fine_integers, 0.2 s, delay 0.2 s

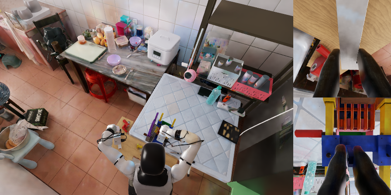R 318 -88 162, 45 -13 -88, 37 93 5, 9. L 291 266 55, 20 3 -98, -21 98 -1, 22. Camera -139 36 1199, 57 3 -82, 8 -100 2
31844,-8756,16165,5166,26076,-577,893,29133,26632,5452,-3115,29169,189,2215

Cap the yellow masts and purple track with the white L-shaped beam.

30607,-8442,18447,5148,26064,-585,1922,28325,21267,7169,-8230,28920,-588,0
